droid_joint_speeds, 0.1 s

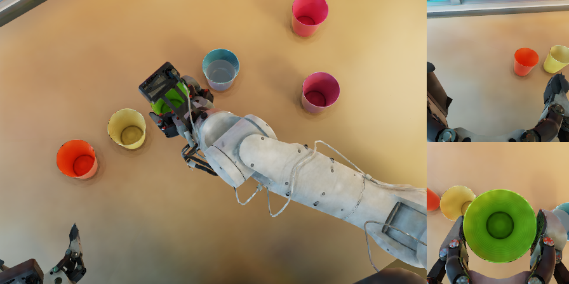R joints -57 -77 55 -93 -74 26 58, 562 -85 164, 76 13 -64, 17 -99 0, 85. L joints 102 -80 -91 -122 78 -3 -26, 458 243 231, 95 -14 -26, -14 -99 2, 120. Camera 242 32 1184, 20 -13 -97, -56 -83 0

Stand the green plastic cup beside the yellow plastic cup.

[0.03, -0.05, 0.06, 0.39, 0.12, -0.17, -0.33, 0.63, 0.00, 0.00, 0.00, 0.00, 0.00, 0.00, 0.00, 0.00]
